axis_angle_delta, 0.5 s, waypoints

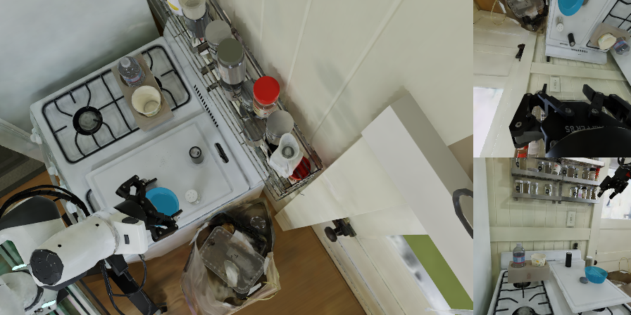R 529 -143 492, 66 -2 -75, 4 100 1, 87. Camera 582 -327 1650, 10 12 -99, 75 -67 -1

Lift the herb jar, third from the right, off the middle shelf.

position: 8.0 -1.3 13.6; rotation: -0.15 -0.96 -0.23 37.8
